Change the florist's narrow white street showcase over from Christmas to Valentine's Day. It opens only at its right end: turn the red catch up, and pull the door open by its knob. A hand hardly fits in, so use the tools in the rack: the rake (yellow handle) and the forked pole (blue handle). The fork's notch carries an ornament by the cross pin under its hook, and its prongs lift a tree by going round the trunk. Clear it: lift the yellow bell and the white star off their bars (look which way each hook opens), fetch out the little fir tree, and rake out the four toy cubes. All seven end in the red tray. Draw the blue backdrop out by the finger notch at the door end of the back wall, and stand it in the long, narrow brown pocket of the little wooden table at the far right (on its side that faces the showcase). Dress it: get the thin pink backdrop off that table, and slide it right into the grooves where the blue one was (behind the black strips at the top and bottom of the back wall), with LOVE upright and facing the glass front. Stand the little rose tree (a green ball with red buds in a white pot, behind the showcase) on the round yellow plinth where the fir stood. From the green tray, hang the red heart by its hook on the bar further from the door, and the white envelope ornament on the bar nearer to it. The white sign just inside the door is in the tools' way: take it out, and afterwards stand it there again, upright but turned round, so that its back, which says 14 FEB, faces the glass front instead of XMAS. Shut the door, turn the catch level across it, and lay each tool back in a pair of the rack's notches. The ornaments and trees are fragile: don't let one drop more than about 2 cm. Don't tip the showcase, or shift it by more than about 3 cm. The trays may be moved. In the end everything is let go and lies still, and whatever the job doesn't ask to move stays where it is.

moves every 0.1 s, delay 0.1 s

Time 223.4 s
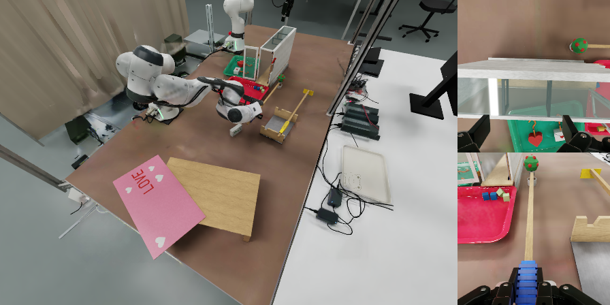C554 R541700475541559570586500450024e415600417 L588621613496600502452500412087e526546712

R487470498498497502490 L429515546499495498500
R485465498498497503490 L430517545499495498500
R481464491499497503490 L433520544499495498500
R477466483499498502490 L435523542498495498500
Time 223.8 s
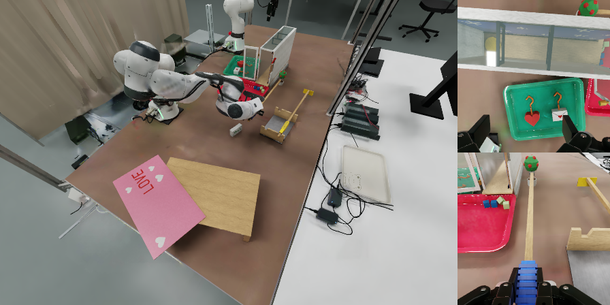C554 R542692474541558570586499450024e412597418 L566624624495600504456501410087e519546730

R471476469499497501490 L438531539498495498500
R466485459500497500490 L440537537497495499500
R463493453501497500490 L445547533497495500500
R464496451501497499490 L449554529497495501500
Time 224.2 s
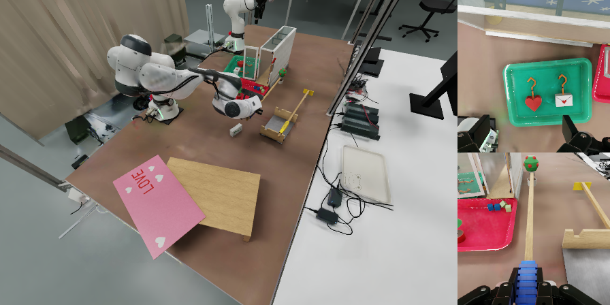C554 R536686464541558570586501449024e404592418 L545634636496600505461503408087e512549746

R465495452501497498490 L457561524497495501500
R467494453500497498490 L463565520498496501500
R463494458500496498490 L471569515498496501500
R459494461500496498490 L477571512498497501500
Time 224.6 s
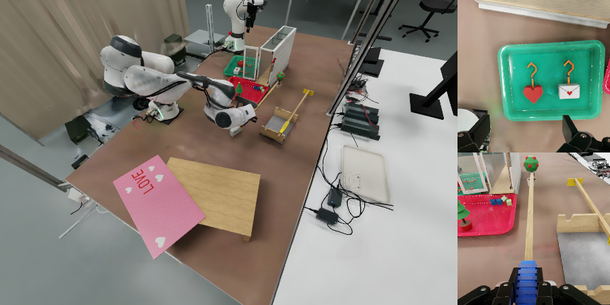C554 R529685451543557570585501447024e396592417 L534650642495600504464502407087e510552752

R451494472500496498490 L482573509498497501500
R444494482499496499490 L484574506499497501500
R439494496499496499490 L485573504499497501500
R434495507498496499490 L486571503
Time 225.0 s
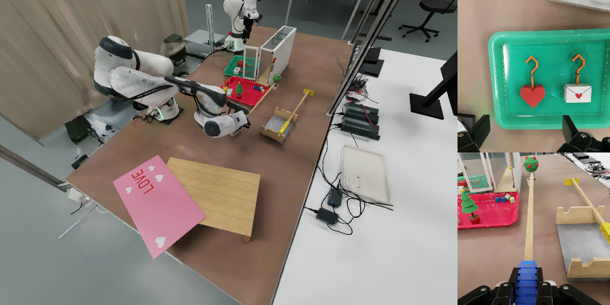C554 R517683441545554571584501446024e384591418 L529673646494600502467500406087e510550748

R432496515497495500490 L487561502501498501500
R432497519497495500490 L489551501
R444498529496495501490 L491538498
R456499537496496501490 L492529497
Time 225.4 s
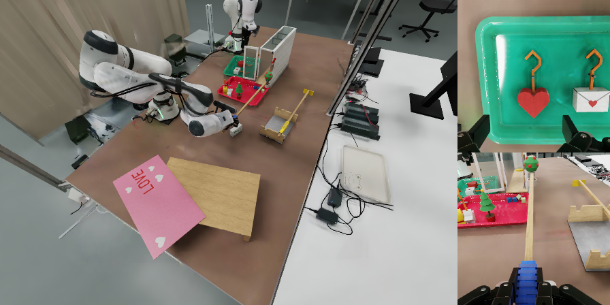C554 R502682444545553572584501446024e372588422 L527689648494600503468501405087e512547737

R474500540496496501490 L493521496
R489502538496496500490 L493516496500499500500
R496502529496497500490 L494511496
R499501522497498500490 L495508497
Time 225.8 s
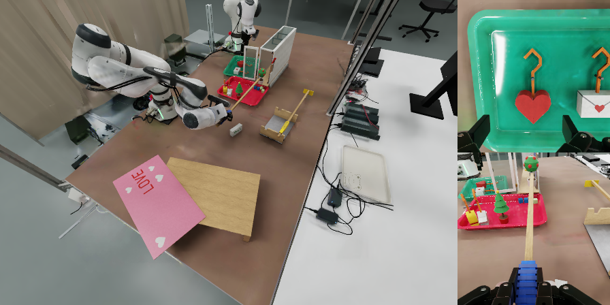C554 R497682454543554572585501448024e367585425 L526693648494600503468501405087e514546731

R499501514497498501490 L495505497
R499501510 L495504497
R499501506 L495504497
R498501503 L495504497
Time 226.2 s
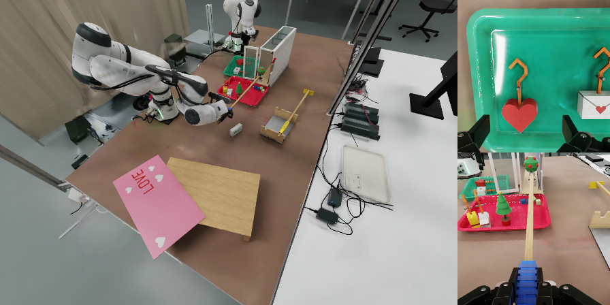C554 R498682459543554572586500449024e368585425 L526694648494600503468501405087e514546729

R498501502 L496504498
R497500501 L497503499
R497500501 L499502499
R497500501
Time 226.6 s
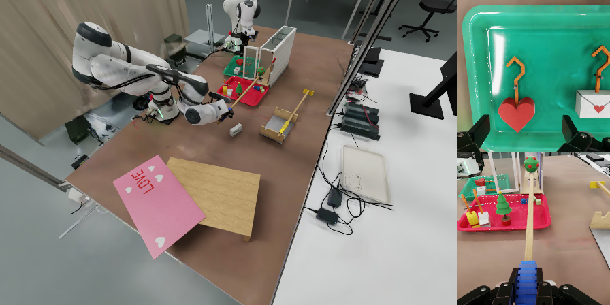C554 R498682459543555572586500449024e369584425 L525695647494600503469501405087e514546728

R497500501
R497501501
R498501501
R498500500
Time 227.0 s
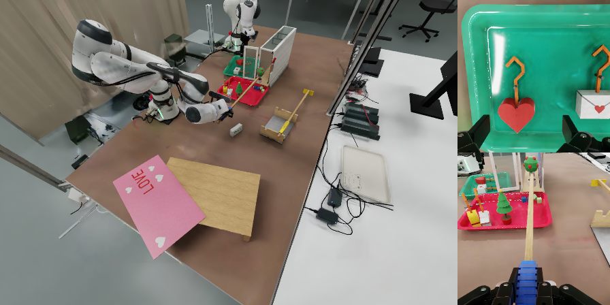C554 R498682459542557571586500449024e369582426 L525695647494600503469501405087e514545728

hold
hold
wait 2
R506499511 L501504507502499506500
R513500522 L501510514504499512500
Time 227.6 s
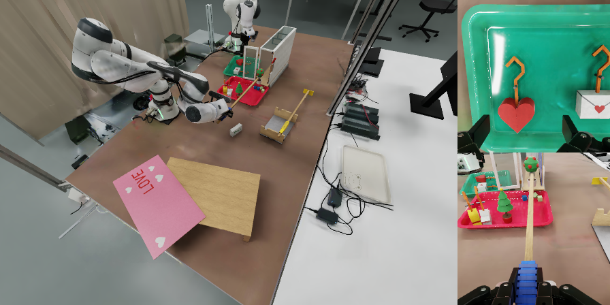C554 R497682459541557571586501449024e371582426 L525695647493600503470501405087e515545727

R519501533501500498490 L502514520506499517500
R524501539 L503517524507500519500
R526501542 L502513518506501514500
R527500542 L500508510504502509500
